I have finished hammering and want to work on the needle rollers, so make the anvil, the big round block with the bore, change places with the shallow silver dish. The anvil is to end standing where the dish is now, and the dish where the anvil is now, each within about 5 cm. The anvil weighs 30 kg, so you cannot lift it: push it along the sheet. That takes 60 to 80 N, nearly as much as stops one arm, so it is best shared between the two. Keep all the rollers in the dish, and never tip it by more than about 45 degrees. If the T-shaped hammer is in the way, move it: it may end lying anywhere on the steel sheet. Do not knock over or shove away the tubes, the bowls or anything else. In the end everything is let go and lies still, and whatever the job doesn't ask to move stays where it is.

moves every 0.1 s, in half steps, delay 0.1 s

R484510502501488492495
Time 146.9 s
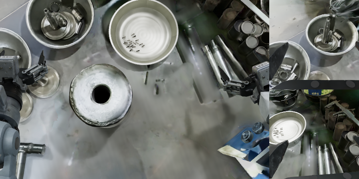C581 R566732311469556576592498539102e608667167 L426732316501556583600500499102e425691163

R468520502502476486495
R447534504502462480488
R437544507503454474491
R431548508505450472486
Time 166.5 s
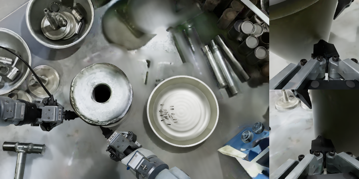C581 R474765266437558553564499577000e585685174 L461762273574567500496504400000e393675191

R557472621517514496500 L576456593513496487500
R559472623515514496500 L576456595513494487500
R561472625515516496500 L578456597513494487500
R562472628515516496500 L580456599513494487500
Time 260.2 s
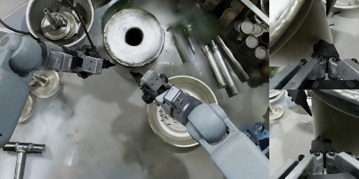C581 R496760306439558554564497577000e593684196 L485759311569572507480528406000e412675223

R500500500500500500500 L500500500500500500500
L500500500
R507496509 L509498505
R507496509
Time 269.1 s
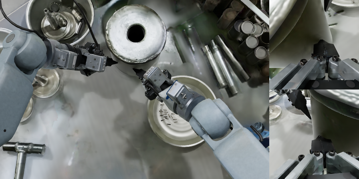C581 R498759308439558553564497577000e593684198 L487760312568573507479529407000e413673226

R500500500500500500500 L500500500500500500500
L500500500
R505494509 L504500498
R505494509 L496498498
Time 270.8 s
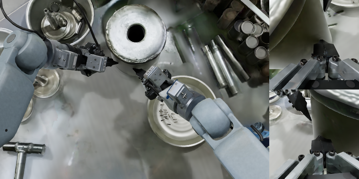C581 R498759308438558553564498577000e593684198 L488761313568573507479529407000e414674226

R549450602516514498500 L554442556511496487500e513486528
R549452602516514498500 L556444557511498487500e511484527
R549452602514512500500 L554444556513498487500
R549452602514512500500 L556444557513496487500
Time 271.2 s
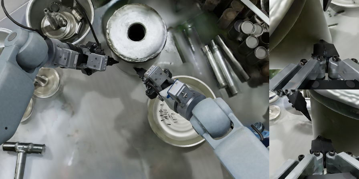C581 R499759309439558553564498576000e593684198 L488761313568573507479528407000e414673227

R549452604516512498500 L556442559511496487500
R551452604516514498500 L556442559511496487500
R551452606516512498500 L558442561511496487500
R500500500500500500500 L500500500500500500500
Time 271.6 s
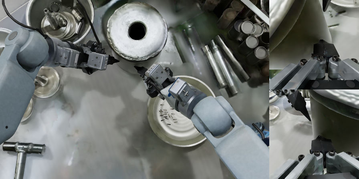C581 R499759310438558553564498577000e593684199 L488761314569573507479529407000e414672228

L500500500
R505494509 L506496499
R505494509 L495498493
R505496509 L494502497e496500498
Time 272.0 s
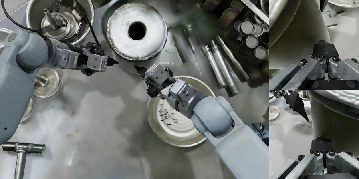C581 R499759310439558553564498577000e593684198 L488761313568573507479529407000e414673227

R505496509
R505496509
R505496509
R508494517 L509496509
R509494525504504498500 L516494518502500498500
R516486538506504499500 L521486525504500496500
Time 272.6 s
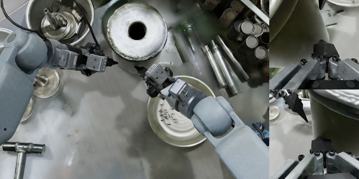C581 R499759310438558553564498577000e594684198 L488761313569572507479529407000e414673227

R523478551508506499500 L519482524504498496500
R529470562510508499500 L529470531507498493500
R500500500500500500500 L500500500500500500500
R500500500 L500500500
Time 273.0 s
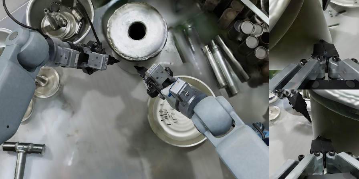C581 R499759310438558553564498577000e594684198 L489762314569572507479529407000e415673228

R500502500 L498502498
hold
hold
hold
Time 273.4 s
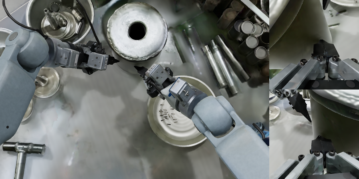C581 R499759310438558553564498577000e594684198 L488762314569572507479529407000e415673228

R503500508502502500500 L508498505502500498500
R506500517504504498500 L513496511
R511492529506506499500 L520486520504500496500
R520484540506506499500 L529474527507500493500
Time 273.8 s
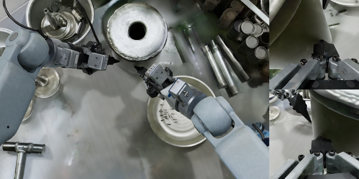C581 R499759310438558554564497577000e593684198 L488762314569572507479529407000e415673228

R526476553508508499500 L536464534509498491500
R531470566510510499500 L544454541509496491500
R536464574512510497500 L551448548511496489500
R541460583512512497500 L557442553511498487500
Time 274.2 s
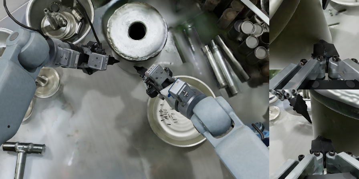C581 R499759310438557554564497577000e593684198 L488763314569572507479529407000e416673228

R543458587512512497500 L558440557512496485500
R544456591514512498500 L562436559514496485500
R546458592514512498500 L562438559514496485500e513484528
R544458591514512498500 L562438559514496485500e515482530
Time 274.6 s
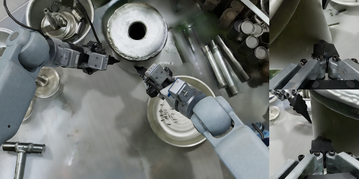C581 R499759310438558554564497577000e593684198 L489763314569572507479529407000e416673228

R544458593514512498500 L562438559511498487500
R544458593514512498500 L562438561511496487500
R546458594514512498500 L563438563511496487500
R547458598514512498500 L565438566512496485500
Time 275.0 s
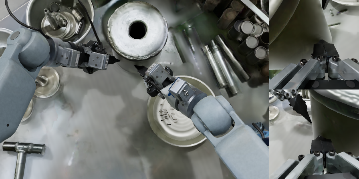C581 R500759311439558554564497577000e593684199 L489763315569572507479529407000e415671229

R547458598512512497500 L565438566512498485500
R547458598512512499500 L565438566512496485500
R500500500500500500500 L500500500500500500500
L500500500500500500500
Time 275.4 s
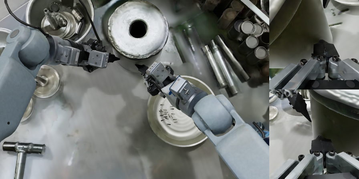C581 R500759311439558554564497576000e593684199 L487763315568573507479529407000e415671230

R500496500 L526482521505498494500
R500496500 L527478515505500494500
L494494495
L497496494
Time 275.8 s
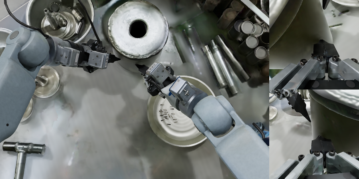C581 R500758311439558555565496576000e593684199 L489761315570571508479531407000e415671229

L496500496
hold
R501498510 L505498507
R504496519502502500500 L511494511
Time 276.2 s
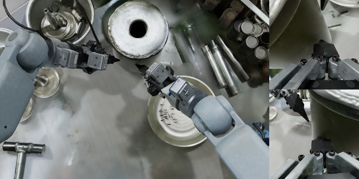C581 R500758311439558555565496576000e593684199 L489761315570571508480531407000e414672228

R511488531 L518484518502500498500
R517482542504506500500 L521476525504498496500
R524472555508508499500 L531468532507498495500
R531466568510510499500 L538458538509498493500
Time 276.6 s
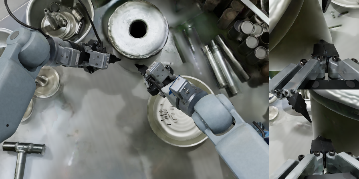C581 R500759311438558553564498577000e593684199 L490761315569572508479530407000e415672229

R536462576510510499500 L543452545509496491500
R539458585512510499500 L551446550511496489500
R540456589514512498500 L553444552511496489500
R544454593514512498500 L554442554511496487500
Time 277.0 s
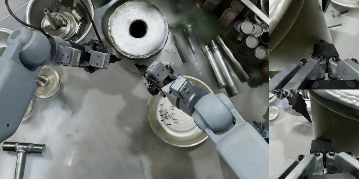C581 R500759311438558553564498577000e593684200 L490761315569572508479529407000e415671229

R544454591514512498500 L556442557513496487500
R544454591514512498500 L554442554513498487500e513484526
R544456591514512498500 L556442555511498487500e513484528
R542454591514512500500 L554442554511496487500
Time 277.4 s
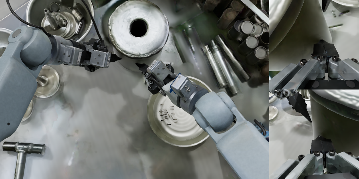C581 R500759312438558553564498577000e593684200 L490761316568573508479530407000e415671230

R542454593514512500500 L556442557511496487500
R544454593514512500500 L556442557511496487500
R544454595514512498500 L558442559511496487500
R544454595514512498500 L558442559511496487500
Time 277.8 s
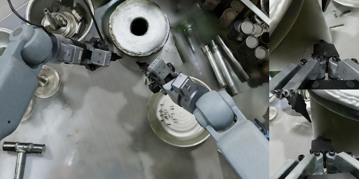C581 R501758313438558553564498577000e593684201 L490761317568573508479530407000e415670231

R546456598514512498500 L560442561511498487500
R545454600514512500500 L561442563511496487500
R547454602514512500500 L563442565511496487500
R549454604514512500500 L563442567511496487500e530478538
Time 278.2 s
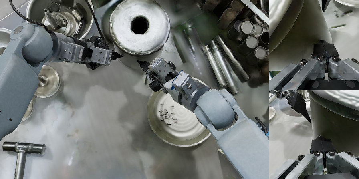C581 R501758314438558553564498577000e593684201 L491761318568573508479530407000e416670232

R500500500500500500500 L500500500500500500500
R500500500 L500500500
R499502492 L513494509
R496502483 L500498504
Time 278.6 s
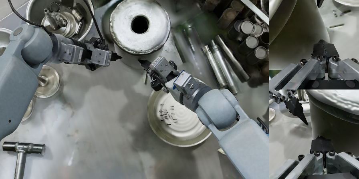C581 R502757314438557554564498576000e594683201 L490762317568573508479529407000e416670232

R494504483 L496500504
R494506485 L496500504
R494510485 L498498502
R494510485
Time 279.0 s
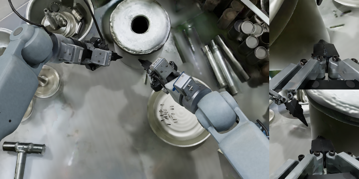C581 R502756314439557556566496575000e594683199 L491761317568572508479530407000e416670232

R494506495498500500500 L505496513
R496500504 L510494521502500498500
R502492516502502500500 L519484524504500496500
R509484527504502498500 L525476527505498494500
R516478540506504499500 L534466534507498493500
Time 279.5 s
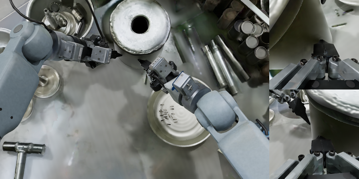C581 R502756314440558555566497575000e594684200 L490762319568573508479530407000e417669233

R521472551508506499500 L542456541509496491500
R524466559510508499500 L547450547511496489500
R500500500500500500500 L500500500500500500500
R500500500 L500500500500500500500
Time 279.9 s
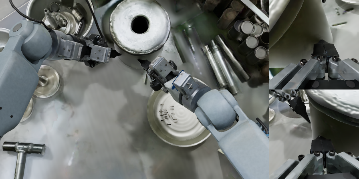C581 R502756314439558554565497576000e594683200 L490762319568573508479530407000e418669234

R498500498 L500500500
hold
hold
hold
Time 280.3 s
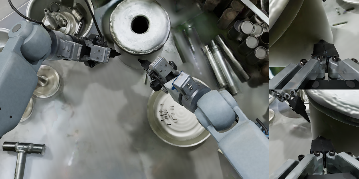C581 R502756314440558555566497575000e594683200 L490762319568573508479530407000e417669233

hold
R501500508 L510498503
R502498516502502500500 L515496508502500498500
R507490529504504500500 L525486515504498496500
R515482542506504499500 L534474522507498495500
R522474553508506499500 L541464529507498491500
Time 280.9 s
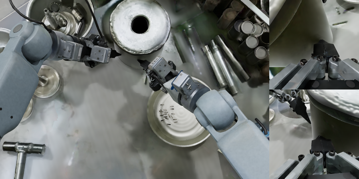C581 R501757314439558554565497576000e593684200 L490762319568573508479530407000e417669233

R529464564510508499500 L550456536509498489500
R534460572512508499500 L558450543509496487500
R537454581514510500500 L563442547511496487500
R539452585514512498500 L567440550511496487500
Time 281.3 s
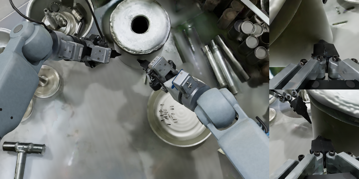C581 R501757314438558553564498577000e594684201 L490762319567573509479530407000e417669233

R541452587516512498500 L569438552514498485500
R542452589516512498500 L569438552514498485500e517484526
R542452589516512498500 L570438554512498485500e519484528
R542452591516512498500 L570440556512500485500
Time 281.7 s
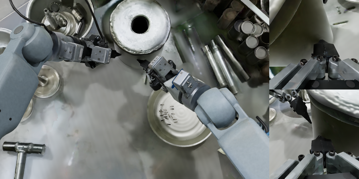C581 R501757314438558553564498577000e594684201 L490762319567574510480530407000e416669233

R544452593516512498500 L572440558512498485500
R546452596514512498500 L574440561512496485500
R546452598514512498500 L576438563512498485500
R545452600516512500500 L576440563512498485500
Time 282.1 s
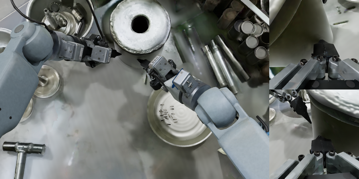C581 R502757315439558553564498577000e594683202 L490762320567573509479531407000e416669234

R547452600516512500500 L575440565512496485500
R547452602514512498500 L577440567512496485500
R500500500500500500500 L500500500500500500500
L500500500
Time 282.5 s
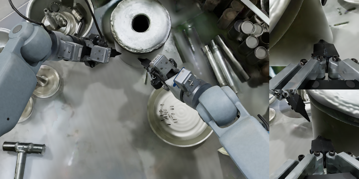C581 R502757315438558553564498577000e594683202 L488762319567573510480531407000e415669233

R502496500 L513490506
R502496502 L496496502
R502496502 L492504499
R502498502
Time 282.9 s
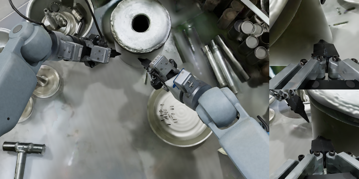C581 R502756315439558554564497577000e594683201 L490761319568573510480531407000e415668233

R502498502
R500494484500498496500 L481490492
R500492464501494490500 L466478482
R510498427502488482514 L452462481502500498514
R521506400501486476508 L454452479502500498508
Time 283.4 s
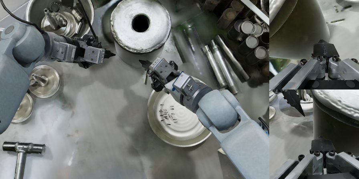C581 R503755312441560554562492578001e597681199 L484758318567573510480531407001e410668230

R541518388501484474517 L457446485500500500515
R555522389503482474511 L463442488500502500509
R567530389501482472520 L465440490502502498518
R563530386501482472514 L460440494502500498513
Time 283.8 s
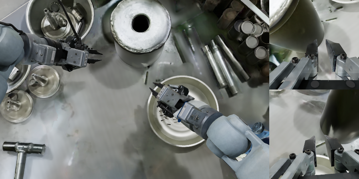C581 R514758293448569550551478583019e609672191 L475748314567573509480531407017e399665225

R559532384501482472514 L458442493500500500519
R558534380499484472507 L460440494502500500513
R556532377499484472509 L466446496502500500515
R552530377499482472506 L470456495500500500509
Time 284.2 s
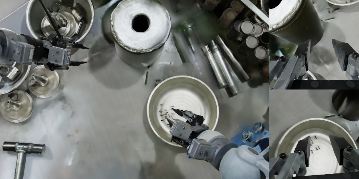C581 R527763272458577547535466587035e620660185 L467737313567573510480531407037e391661221

R547530384499484474508 L486476498500502500506
R542528392499486476506 L496490502
R531522417500490484505
R523516436497492490500
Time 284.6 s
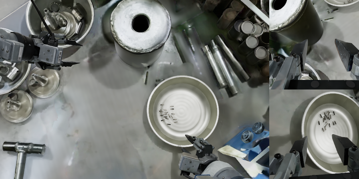C581 R537768253468583545520459589043e625652182 L464733312568573510480531407045e389659220

R514510465497496494500
R504506482e498500486
R499504492e495504487
R501504494
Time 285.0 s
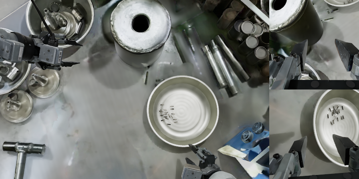C581 R539769247470585544516459590044e626650180 L464733312568573510480531407045e389659220

R502502496
R503502494
R500502496
R500502496
hold
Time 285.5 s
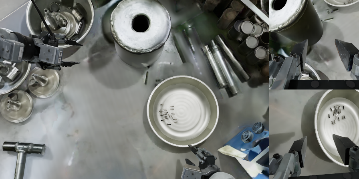C581 R539769247470585543516460590044e626650180 L464732312568573509479531407045e389659220

hold
R495518508
R488534515
R483552526502500500495
R479564530502500500495
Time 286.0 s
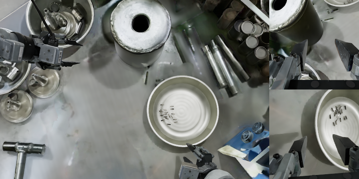C581 R538772248470585543516460590044e624653180 L464732312568573509479531407045e389659220

R481564530500500498493
R485556527500498498495
R487540523
R492532515
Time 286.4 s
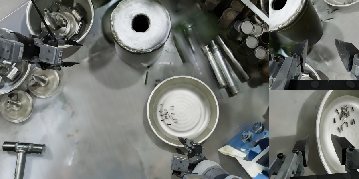C581 R534784254470585544516459590038e616663181 L464732312568573509479531407045e389659220

R495518508500500500464e483516494
R498510502500500500464e489508491
R502504500500502500475
R502502500500500500495
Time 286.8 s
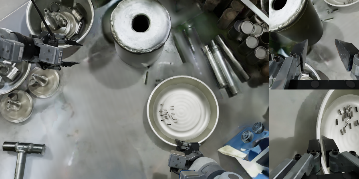C581 R532787256470585544516459590006e613667181 L464732312568573509479531407045e389659220

hold
hold
R500488498
R500472498
R494458499
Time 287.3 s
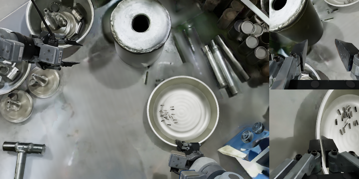C581 R533787255470585544515459590005e614666181 L464732312568573509479531407045e389659220

R486450502
R485464506
R491482507
R497494506
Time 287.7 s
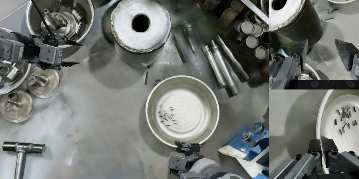C581 R532780255470585543515460590005e616664181 L464732312568573509479531407045e389659220

R499494506
R497494506
R497494506
R498496504
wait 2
